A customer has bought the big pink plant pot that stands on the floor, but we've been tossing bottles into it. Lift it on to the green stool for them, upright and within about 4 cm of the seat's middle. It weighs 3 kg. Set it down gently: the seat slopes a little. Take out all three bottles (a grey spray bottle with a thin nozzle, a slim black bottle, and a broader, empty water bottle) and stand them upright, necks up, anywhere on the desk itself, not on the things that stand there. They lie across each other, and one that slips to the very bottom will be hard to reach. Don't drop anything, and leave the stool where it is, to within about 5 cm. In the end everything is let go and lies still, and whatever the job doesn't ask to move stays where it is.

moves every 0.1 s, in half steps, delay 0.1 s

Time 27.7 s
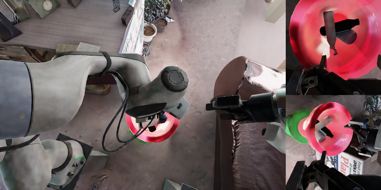C569 R560629281437577511425436517088e581556157 L520672298496599509486490598088e427549251

R507498489 L496496499
R506500494 L493498498
R502504495 L493498498
R501506497 L493498498
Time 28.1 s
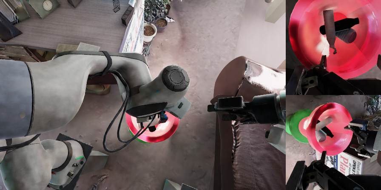C569 R561627280438577511424437516088e581557156 L520672298496599509485490598088e427549252

R497508499 L493498498
R497506499 L495498498
R498504501 L496498499
L497498499
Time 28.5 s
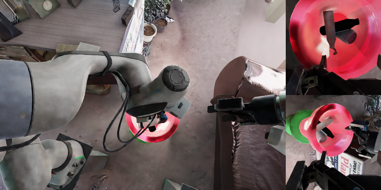C569 R561628279438577511424437516088e581557155 L520672298495599509485490598088e427549252

L497496499
R501500504 L497496499
R501500504 L497496499
R501500504 L497498499
R501500504
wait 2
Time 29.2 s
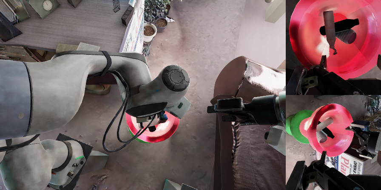C569 R561628279438578511424437516088e580557155 L520671298495599509485490598088e426549251

hold
hold
hold
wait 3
L503526490489496506485
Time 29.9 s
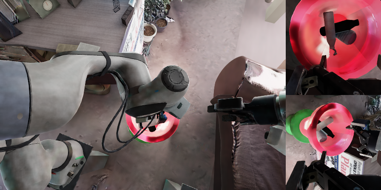C569 R561628279438578511424437516088e580557155 L519672297495599509485490598088e427549252

L505554484481494513485
L509592471467488522471
L519624464455484528484
L529644469455484528486
